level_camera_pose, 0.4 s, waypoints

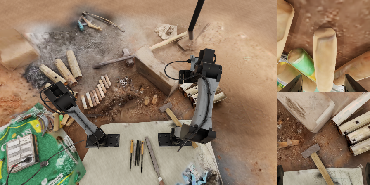R 272 662 430, 1 89 45, 100 0 -2, 98. L -538 1004 365, -25 88 -41, 97 21 -13, 49. Camera 1064, 0 89 46, 100 0 0
R568665358501589545600500498098 L365751341475588459597521487049

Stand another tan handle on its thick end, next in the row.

L365757340478590461597518487048
